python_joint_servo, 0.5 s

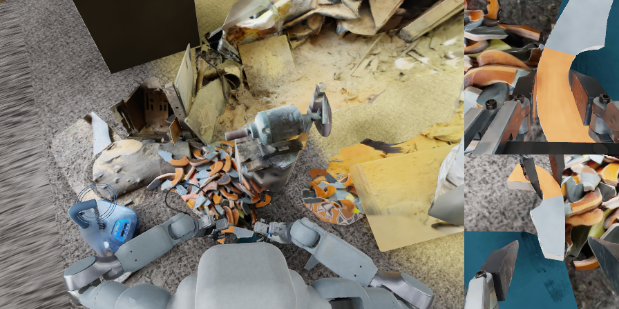R joints -60 36 -13 117 9 -31 -32, 302 -66 226, 21 58 -79, 97 -24 8, 68. L joints 36 -40 40 -102 -22 28 26, 332 28 171, 12 -59 -80, -98 -19 0, 30. Camera 0 11 1560, 45 -1 -89, -5 -100 -2
right.servo_j([-1.053, 0.620, -0.220, 2.041, 0.155, -0.542, -0.560])
right.gripper.move(0.068)
left.servo_j([0.620, -0.705, 0.696, -1.779, -0.382, 0.481, 0.462])
left.gripper.move(0.030)

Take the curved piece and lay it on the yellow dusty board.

right.servo_j([-1.032, 0.618, -0.245, 2.036, 0.163, -0.543, -0.551])
left.servo_j([0.609, -0.713, 0.703, -1.774, -0.374, 0.482, 0.474])
left.gripper.move(0.000)
